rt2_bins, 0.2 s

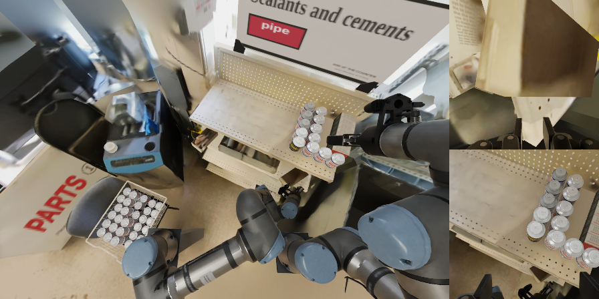R 368 -359 409, 47 1 -88, 2 -100 0, 88. L 335 -478 -266, 51 -50 -70, 51 -48 71, 25. Camera 120 2 874, 41 2 -91, 3 -100 -1

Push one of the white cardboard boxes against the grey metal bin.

0 128 128 128 128 128 128 0 145 112 127 129 128 134 183
